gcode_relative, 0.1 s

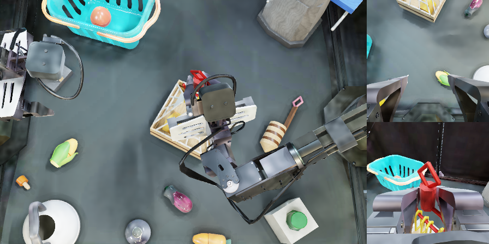R 15 -45 253, 94 24 -24, 25 -97 1, 18. L 0 230 242, 0 -34 -94, -100 1 -1, 61. Camera -242 -14 848, 29 0 -96, 0 -100 0

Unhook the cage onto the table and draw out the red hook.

T1 G91 G1 X-2.4 Y1.7 Z-5.8 A0.0 B0.3 C-0.1 S0.0
